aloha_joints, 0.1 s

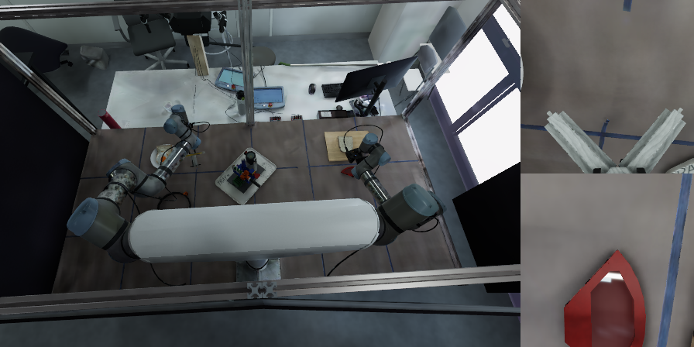R joints 70 -79 72 -71 133 -76, 556 -701 52, -9 0 -100, 99 14 -9, 87. L joints -65 -145 -46 -72 -145 -20, 688 388 148, -43 -8 -90, 16 -99 0, 32. Camera -192 -6 1651, 42 -3 -91, -7 -100 0
[-1.133, -2.523, -0.803, -1.252, -2.534, -0.341, 0.37, 1.221, -1.378, 1.250, -1.232, 2.323, -1.326, 0.99]

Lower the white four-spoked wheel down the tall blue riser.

[-1.133, -2.523, -0.803, -1.252, -2.534, -0.341, 0.00, 1.233, -1.402, 1.238, -1.214, 2.314, -1.373, 1.00]
